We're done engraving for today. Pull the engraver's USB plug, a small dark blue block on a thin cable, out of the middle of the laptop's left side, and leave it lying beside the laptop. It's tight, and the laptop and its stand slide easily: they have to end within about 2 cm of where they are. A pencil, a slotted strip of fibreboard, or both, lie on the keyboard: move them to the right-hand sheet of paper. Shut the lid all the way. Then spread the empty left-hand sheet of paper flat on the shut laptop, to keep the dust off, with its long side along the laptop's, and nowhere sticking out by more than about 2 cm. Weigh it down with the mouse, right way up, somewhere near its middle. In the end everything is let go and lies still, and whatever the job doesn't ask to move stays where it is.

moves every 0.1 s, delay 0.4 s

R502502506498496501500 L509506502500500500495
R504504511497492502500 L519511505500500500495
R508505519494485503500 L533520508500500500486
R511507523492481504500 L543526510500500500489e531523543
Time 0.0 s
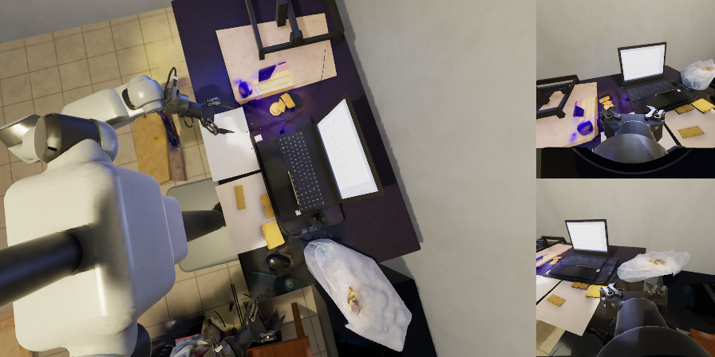C582 R509703172571558540546505411090e372636118 L473702333583556505501508400089e332660297

R515507530491476505500e583487450 L551531512500500500481e539524549
R516509534490473506500e600478452 L554535513500500500486
R516511538488471506500 L555536512500504501479
R517511541488472506500 L555536512501509502485
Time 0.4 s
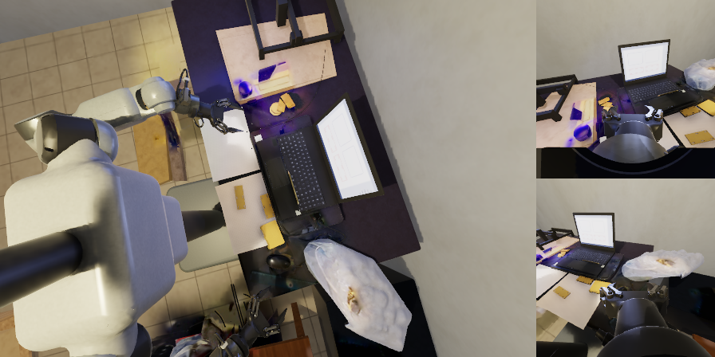C582 R510706177563563546557503418090e382636111 L482707335583556505501508400080e338667304

R515513549487476506486 L537527509503519505488e545486566
R514516555486480506486 L519519504505526507495e538464572
R509517558486485505473 L508513505507529508500
R507519558486490504481 L505512502505530508500
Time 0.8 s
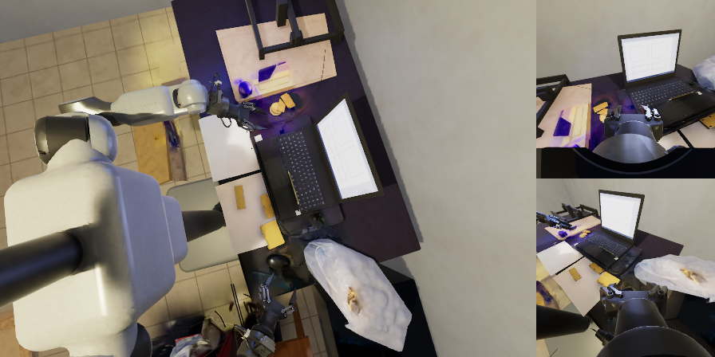C582 R516710189539574555581500442090e419629096 L504720339582557502496509400057e356674323

R501520559487493504470 L505511504506529507500
R499519558489496504479 L505511505506529507500
R499518556489498503469 L505510503506529508494
R500518557490498503479e560483588 L507508505506529507494
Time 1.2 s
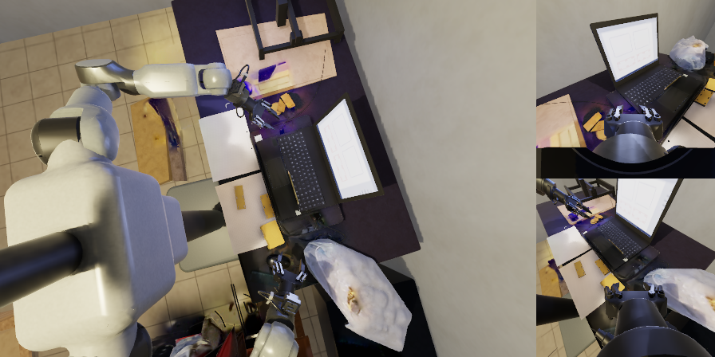C582 R522715209522585548591500458069e467610102 L513727338573564476459513410049e374665347

R500520559490498503471e551483596 L509507503505528506494
R504522555488499502480 L509508502505527507500
R501526548489499502483 L508505502504522505500
R499530541491499503492e517503581 L507503502503518504500
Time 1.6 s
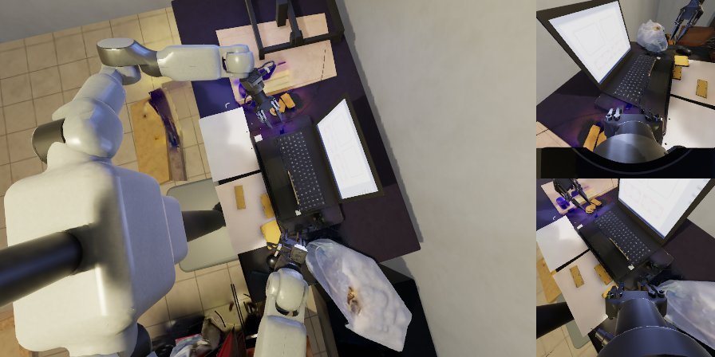C582 R523722231515592535591500459035e499601130 L515731337549574454423513438046e394660357

R498526528493500503491e509497567 L503504503502511503500e527487504
R501519519494499500495 L504502501501507502500e517483507
R501509510497499499500 L500502504502503501500
R499505503e500498511
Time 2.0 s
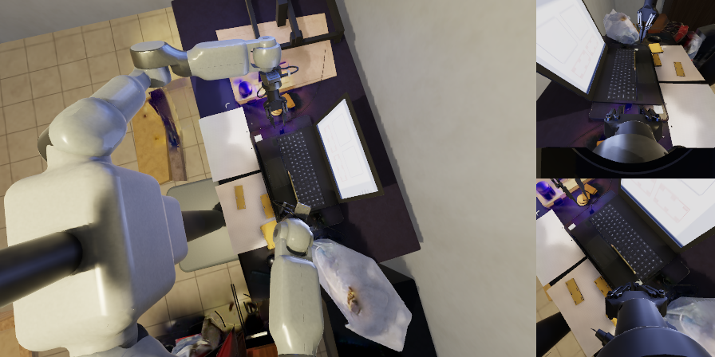C582 R524730250511597522591499458007e514599162 L517734336524580445405509471042e414661356

Re499496505
hold
hold
hold
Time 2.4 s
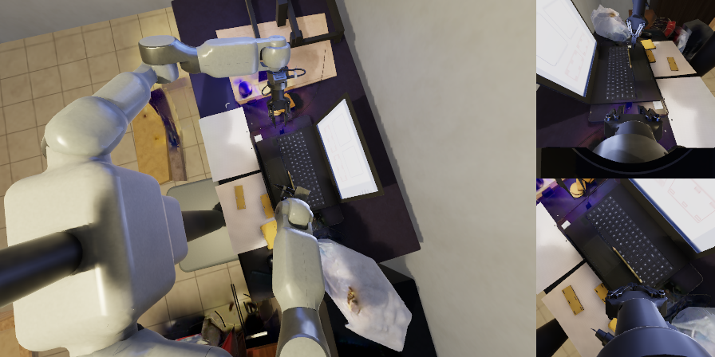C582 R524736256510598516591498458000e516599178 L518735336518581445402507479042e421658357

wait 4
R498501499 L501507498
R496502499 L502513495
R494503498e498493509 L502518493
R493504498e498491511 L501518494e507497500
R494503497 L501514497e506493503
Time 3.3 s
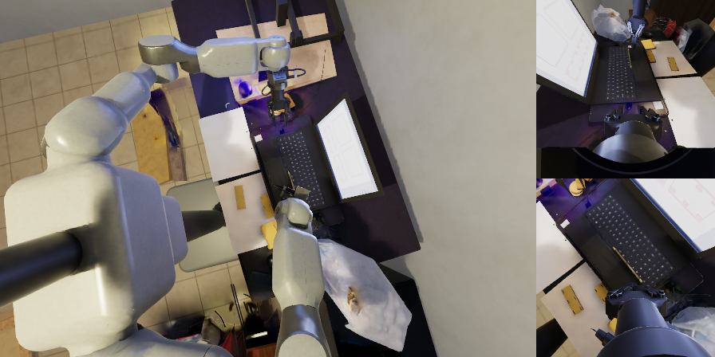C582 R524737256510598515591497458000e516598180 L518735336518581445402507479042e421658357

R494503498 L500509501
R493504498 L501504501500500500460
R493504498 L501502500500500500460
R492505497 L501501500500500500470e503492504
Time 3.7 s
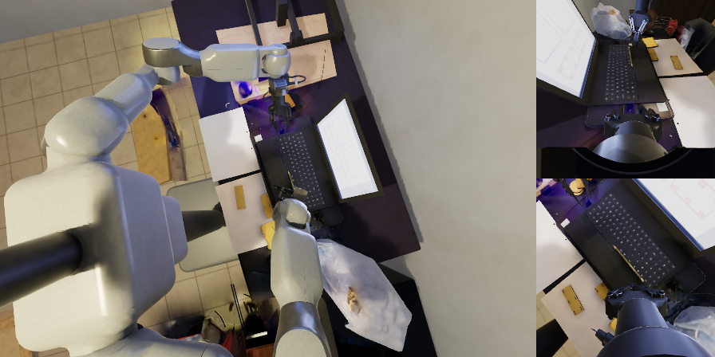C582 R523738256510598516591497458000e515597182 L519741333518581444402507479042e423659356

R492505497e499498505 L499500500500500501482e502490505
R492505497e499498505 L499500500500501500482
R493504498 L499500499500501500482
R496502499
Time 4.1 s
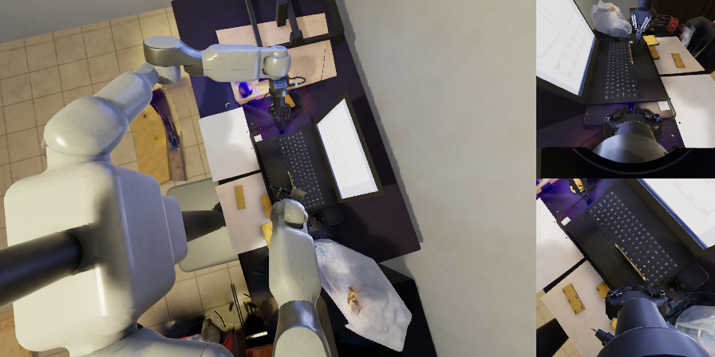C582 R521739255510598516591497458000e515597182 L520743334518581445403507479019e424657357

R497501499
R497501499
R498501499
hold
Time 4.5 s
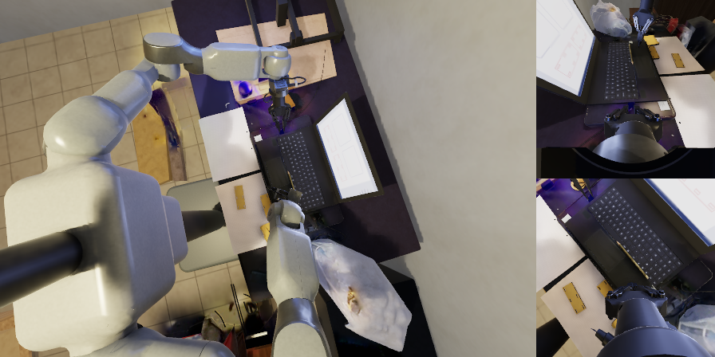C582 R519740255510598516591497458000e515596184 L520742334518581445403507479019e424656358

R499502499
R499503499
R500500500
hold
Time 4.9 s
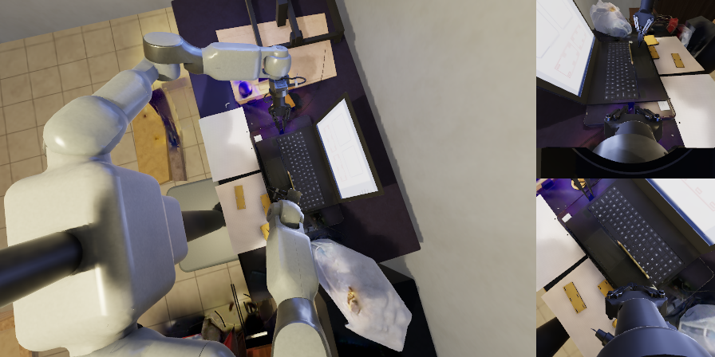C582 R519740255510598515591497458000e515596184 L520742334518581445402507479019e424655358

R500499500
R500498499
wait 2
R500502496 L501500500
R500504492 L502500500
R501505490 L501501501
R500507488 L501501502
R500508487 L501502505e503492503
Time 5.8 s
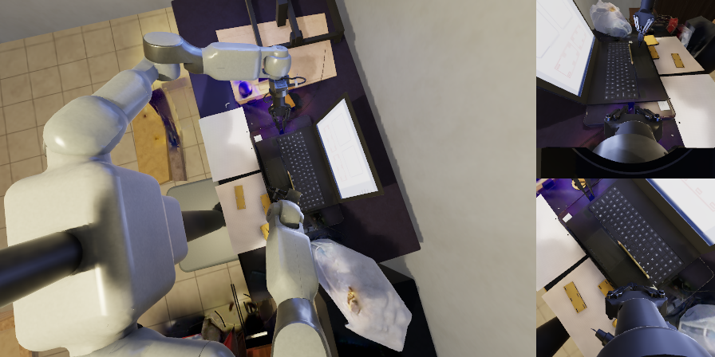C582 R518740254510598515591497459000e515596183 L520743334518581445402507479019e424655358

R500508485 L500503507e503491504
R500508486 L499504510
R500508486 L499506512
R500508486 L498506515
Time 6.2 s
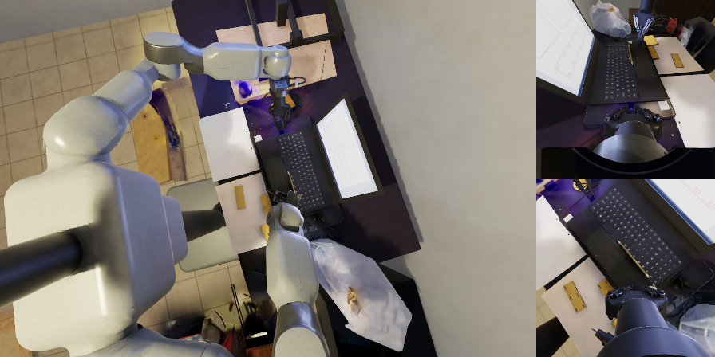C582 R518740254510598518591498459000e515596182 L520743334517581444402507480019e425655358

R500508486 L498507518
R500508486 L497506521503498501490
R500508486 L497505523503497501490e500490505
R500508486 L496504524503497501490e500489506
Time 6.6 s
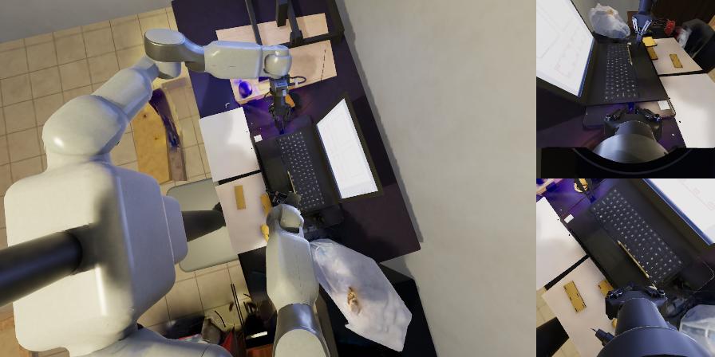C582 R518740254510598518591498459000e515596181 L520743334517580442402507481019e426653358

R500508486 L496503526504497501490
R500508486 L495501527504497501490
R500508486 L495500528504497501490
R500508486497501500500 L495499529504497501490
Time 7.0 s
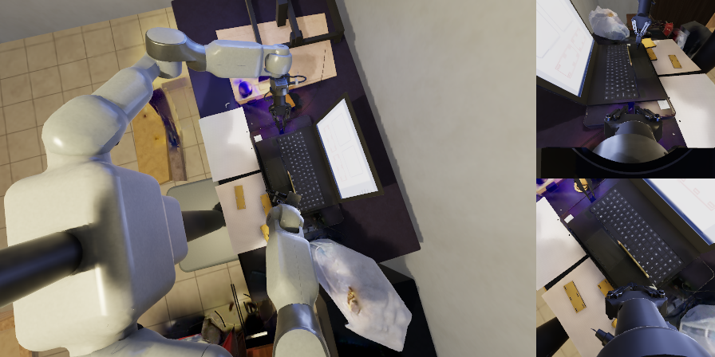C582 R518740254510598518591498459000e515596181 L520743334517579441402507482019e427652359

R501508486497501500500 L495499527504497501490
R501508486497501500500 L499499511e498493504
R501508486497500500500 L503499501e501495502
R501508486497500500500 L503499503
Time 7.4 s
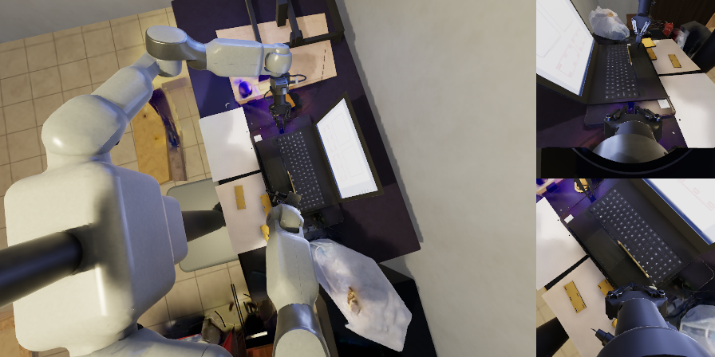C582 R518740254510598519591498459000e515596181 L519743337517580442402507481019e427651359

R501508486497501500500 L504499503
R501508486497501500500 L504499503
R501508486497501500500 L503499502
R501508486497501500500 L502499501
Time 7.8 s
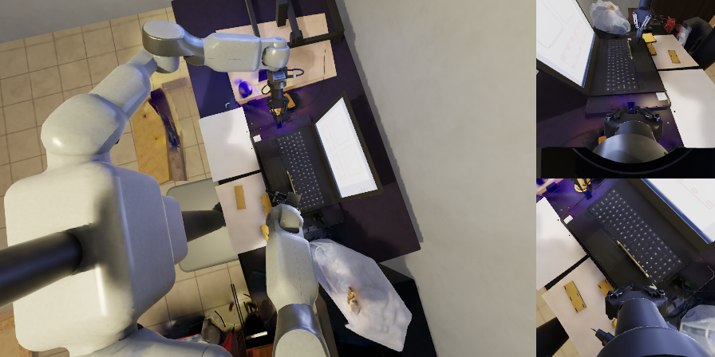C582 R518740254510598519591498459000e515597181 L517743342516581444402506480019e426649360

R501508486497501500500
R501508486497501500500
R501508486497501500500
R501502492497501500500 L491498507
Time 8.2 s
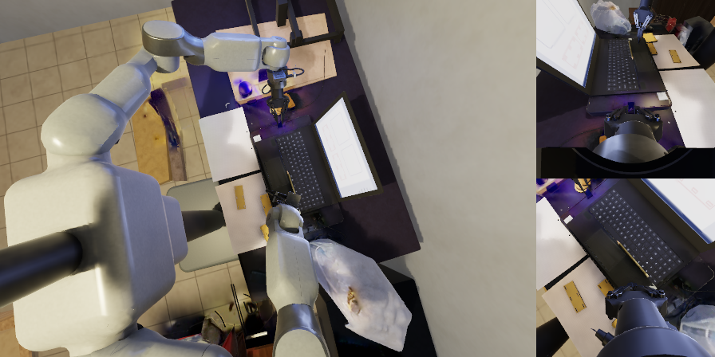C582 R518740254510598519591498459000e515597181 L518743342517581444402506479019e426649360

R500497499497500500500 L481497513
R501485502 L472500515
R501473507 L468504512
R506474512503490499514 L472512507
R508481514505481498510 L477518504
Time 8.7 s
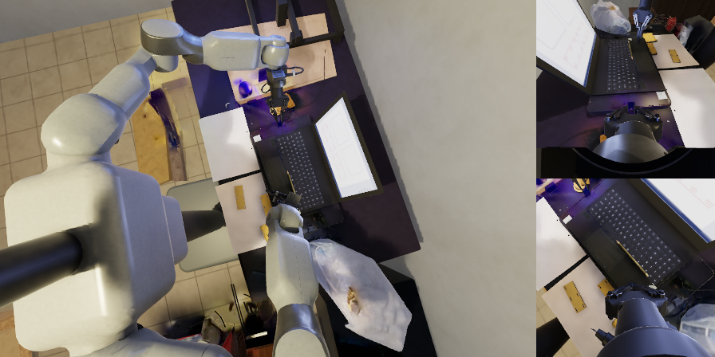C582 R518740253510598517591498458000e515596181 L516742344518582445402507479019e424648361

R511490513505479498519 L487518499
R513494513506478498512 L493517499
R514498515506477497516 L498511499500500500520
R514499515506477497511e500500506 L497507499500500501520
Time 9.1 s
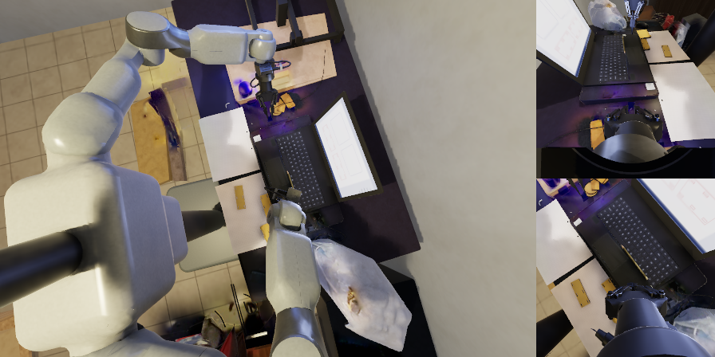C582 R518733256508598519595498468005e514591181 L506744349518582445403507479019e417646364

R514502517505479498508 L497503500500500501517e502495501
R515506517504482498500 L497503500500500501506e503495502
R512507514503487498500e504517503 L498501500
R508507510502491499500e505519497
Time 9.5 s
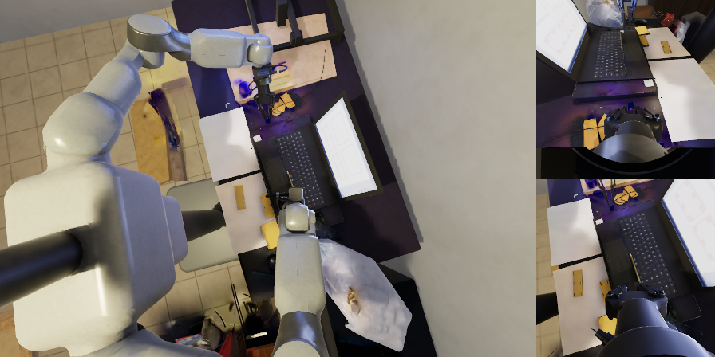C582 R522731262503595530600497501024e513590181 L505748349518581445403508479027e416647363

R503503507502496500500 L498501500
R503501503 L498501500
R502499501 L498501500
hold
